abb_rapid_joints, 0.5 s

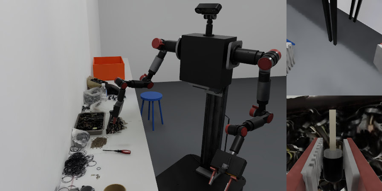R joints 106 -68 -85 -86 9 93 46, 401 -510 54, 16 -21 -97, -81 -59 -1, 17. L joints -79 -89 103 -101 17 44 -20, 548 396 81, 75 2 -67, 0 -100 -2, 70. Torso joints 661. Base. Camera 1478 795 872, -68 -64 -34, -69 73 0
T_ROB_R: MoveAbsJ [106.2,-68.4,-84.6,-85.6,8.9,93.2,45.6], vmax, fine, tool0;
T_ROB_R: g_MoveTo 17.2;
T_ROB_L: MoveAbsJ [-78.7,-88.7,103.4,-101.1,17.3,43.6,-19.6], vmax, fine, tool0;
T_ROB_L: g_MoveTo 70.0;
Set_torso [661.0];
Set_base [0.0,0.0,0.0];

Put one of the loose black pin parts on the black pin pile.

T_ROB_R: MoveAbsJ [105.7,-68.8,-85.0,-82.9,8.6,90.0,45.6], vmax, fine, tool0;
T_ROB_R: g_MoveTo 0.0;
